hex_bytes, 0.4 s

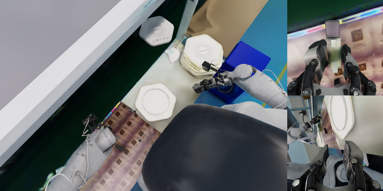R 293 852 315, -89 43 -14, 42 90 7, 30. L -229 933 85, -22 93 28, 80 0 61, 27. Camera 967, 0 95 30, 100 0 0

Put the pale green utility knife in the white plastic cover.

800800800800800800BF38ABA465D97F580980FFFF
